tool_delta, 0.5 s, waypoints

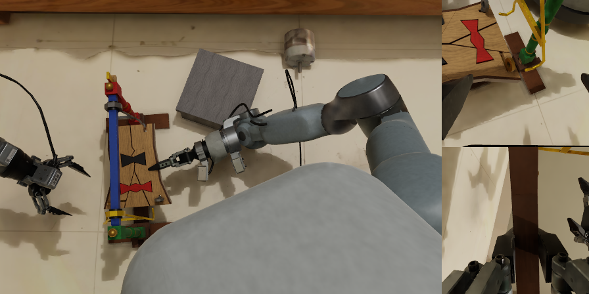R -184 1034 169, -94 8 -32, 1 -96 -26, 20. L -337 939 86, 59 74 -32, -32 -15 -94, 99. Camera 1203, 0 98 22, 100 0 0

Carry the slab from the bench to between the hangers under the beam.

R495503519499500498480 L501499500500500500501
